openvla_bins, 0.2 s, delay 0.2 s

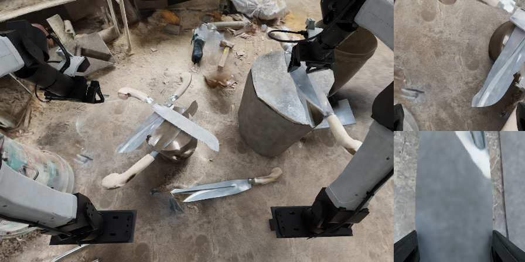R 341 -207 611, -4 25 97, 100 9 2, 59. L -348 -105 574, 7 17 98, 99 10 -8, 97. Camera 820, 3 -49 -87

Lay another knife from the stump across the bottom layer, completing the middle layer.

128 128 128 128 129 129 47 128 128 128 128 128 128 255
